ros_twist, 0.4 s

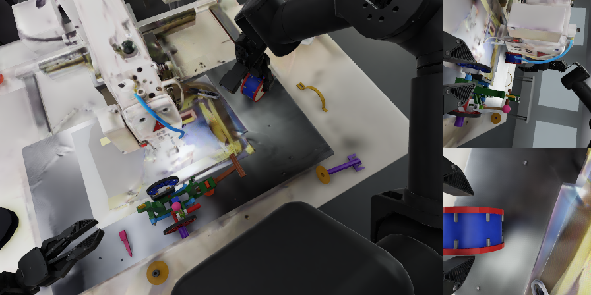R 549 -331 91, 9 -24 -97, 92 39 -1, 81. L 328 261 138, 21 -97 -8, -96 -22 14, 29. Camera 137 14 757, 35 -19 -92, -47 -88 0

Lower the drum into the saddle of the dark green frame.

right_twist: {linear: {x: 0.001, y: -0.001, z: 0.001}, angular: {x: 0.00, y: 0.00, z: -0.01}}
right_gripper: {position: 0.031}
left_twist: {linear: {x: 0.000, y: 0.000, z: 0.000}, angular: {x: 0.00, y: 0.00, z: 0.00}}
left_gripper: {position: 0.030}
